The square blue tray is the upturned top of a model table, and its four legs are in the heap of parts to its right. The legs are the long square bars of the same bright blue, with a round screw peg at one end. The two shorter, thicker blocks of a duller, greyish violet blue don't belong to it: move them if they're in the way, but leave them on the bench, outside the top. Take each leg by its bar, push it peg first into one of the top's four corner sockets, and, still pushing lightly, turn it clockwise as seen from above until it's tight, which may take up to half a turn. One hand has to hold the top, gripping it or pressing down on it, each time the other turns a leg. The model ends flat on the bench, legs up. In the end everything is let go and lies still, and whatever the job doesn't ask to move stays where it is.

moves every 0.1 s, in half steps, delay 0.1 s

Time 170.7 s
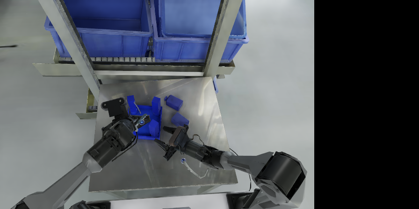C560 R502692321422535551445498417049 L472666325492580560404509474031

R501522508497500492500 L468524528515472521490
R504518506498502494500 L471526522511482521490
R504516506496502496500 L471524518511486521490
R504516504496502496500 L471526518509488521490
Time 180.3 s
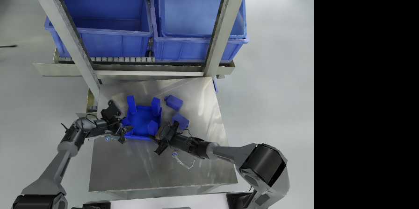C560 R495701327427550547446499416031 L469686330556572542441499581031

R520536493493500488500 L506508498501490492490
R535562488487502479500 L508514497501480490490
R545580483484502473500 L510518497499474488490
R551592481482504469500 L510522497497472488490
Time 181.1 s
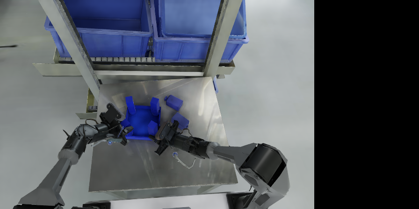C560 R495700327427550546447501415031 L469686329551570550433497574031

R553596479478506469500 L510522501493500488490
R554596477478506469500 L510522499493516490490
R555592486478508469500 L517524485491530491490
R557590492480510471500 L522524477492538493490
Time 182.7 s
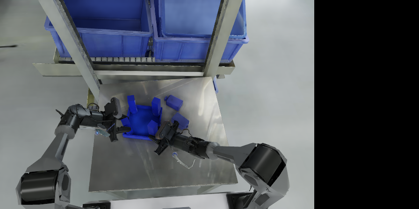C560 R495701327427550546446499416031 L470686330568571518476499597034

R563580512482514471500 L526526436494540494490
R563580512482514473500 L526526436492540493490
R563580512482514473500 L526528436492538493490
R563578512482514473500 L526526436491538491490
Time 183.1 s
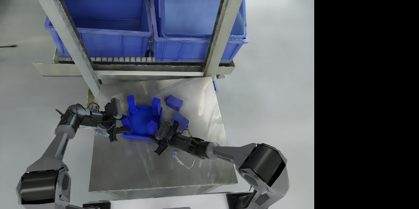C560 R495701327427550547446499416031 L469686330568571517479497598034

R563580512482514473500 L526526438491536491490
R549562511487510479500 L525518452495528492490
R538546508491508485500 L524510464497520490490
R532538508493506488500 L524506471497516490490
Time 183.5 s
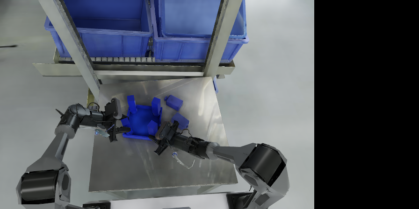C560 R495701327427550547446500416031 L469686330568571517479497598034

R526532508495504490500 L524504477499512490490
R522526507495504492500 L523502483501510490490
R520522507497504492500 L521500483501508490490
R510512503498500496500 L520492497503500488490
R502502498502498500500 L517482511505492486490
L517484509505494486490
R504504500 L516486507505494488490
R502504500 L516486505505496488490
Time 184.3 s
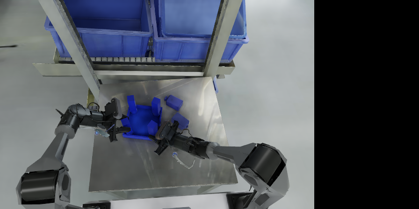C560 R495701327427550546446499416031 L469686330568571517479497598034

R502504498 L516486505505496488490
R504504500 L516486505505496488490
R502504500 L518486505505496488490
R502504500 L518486505505496488490
R502504498 L516486505505496488490
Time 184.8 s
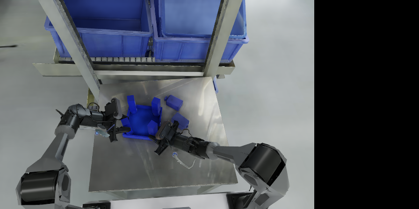C560 R495701327427550546446499416031 L469686330568571518478497598034

R502504498 L516486505505496488490
R502504498 L518486505505496486490
R502504498 L516486505503498486490
R502504498 L516486505503498488490
R502504498 L518486505505498488490
L518486505505498486490
L518486505503498486490
R502504500 L518486505505498488490
L518486505505498488490
L518486505503498486490
L518486505503498486490
L518486505505498488490
R500500500500500500514 L516490501503498488523
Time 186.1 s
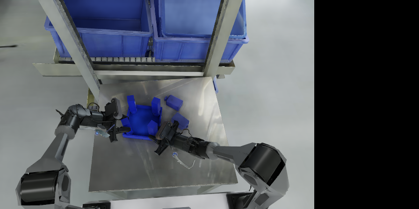C560 R495701327426549547446500416031 L469686330568571518478496598034

R500498500502498500514 L516492495501498488523
R515486489498500502508 L503470492501496490518
R528476474 L498432500505492484500
R547460461494500502500 L486406503513486483500
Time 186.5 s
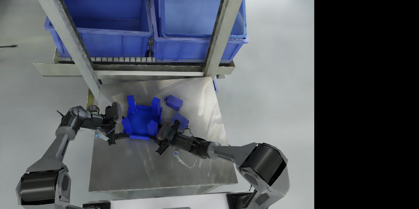C560 R497700327427550547447502415044 L467690327564576514481498598055

R553442457494502504500 L476392500519482483500
R540432467495502510500 L478404499521482485500
R524438477497502512500 L486420499519486485500
R513450485497502510500 L496436502517488483500
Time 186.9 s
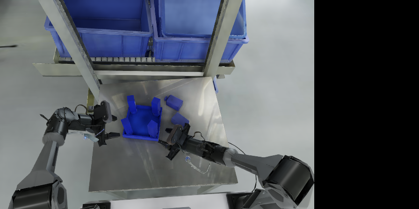C560 R507695320428552546448503415044 L458682325560577522475491596055

R509458489495504510500 L504444502515490483500
R507462490495504510500 L510448503515490481500
R505468492495504510500 L514450505515492481500
R502470494495504508500 L516452507515492481500
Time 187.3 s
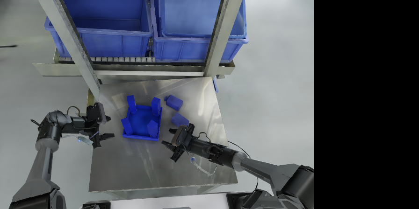C560 R510691318428552546449504414044 L453679323557578527472487595055

R500472496495504508500 L518452507515494481500
R500472496495504508500 L515452509513494481500
R500474496495504510500 L517454511513494481500
R498478500493504510500 L523456512513494481500
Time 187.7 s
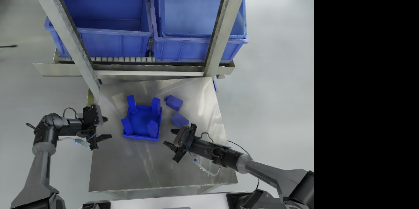C560 R512688317428552546449504414044 L450679322555578530471485594055

R494484502493504508500 L529456514513496479500
R492484501493504508500 L531456514511496479500
R490484503495504508500 L529458516511494479500
R490482503495504510500 L531458516511494479500
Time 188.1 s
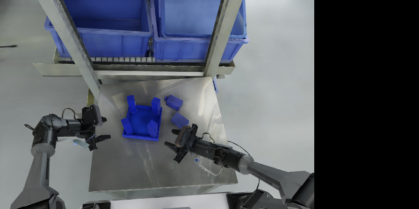C560 R512688316428552545449503414044 L450678322555578530471484594055

R490484503497504508500 L529460516509496479500
R490484503498502506500 L527466514507496480500
R492488503 L521474513507496484500
R496494502 L515480513505496488500
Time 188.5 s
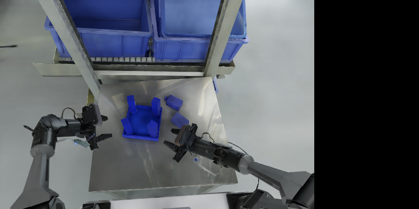C560 R511686317427550546447500415044 L452675322559574533469483594055

L509484511505498492500
L506490506
L502494504
L500496502
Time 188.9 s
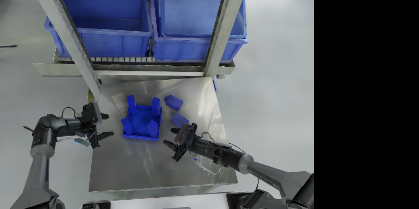C560 R511686317427550546447499415044 L454674323561572534468483593055

L500498502
hold
hold
hold
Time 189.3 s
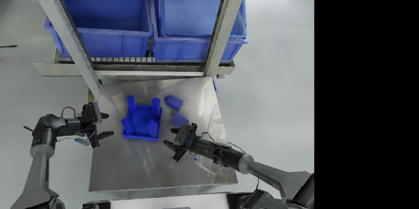C560 R511686317427551545447499415044 L454673324561571535468482593055

hold
hold
hold
hold
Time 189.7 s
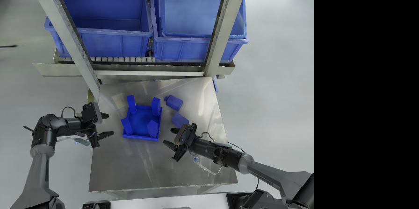C560 R511686317427551545447500415044 L454673324561571535468482593055

hold
hold
hold
hold
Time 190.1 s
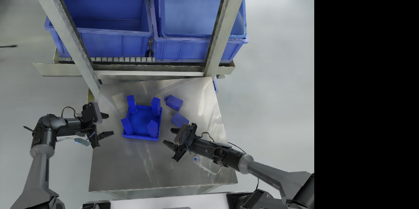C560 R511686317427551545447500415044 L454673324561571535468482593055

hold
hold
hold
hold
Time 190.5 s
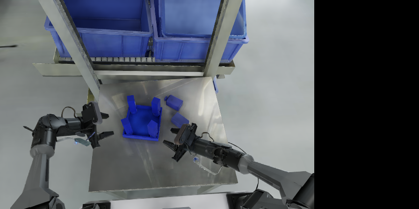C560 R511686317427551545447500415044 L454673324561571535468482593055

done
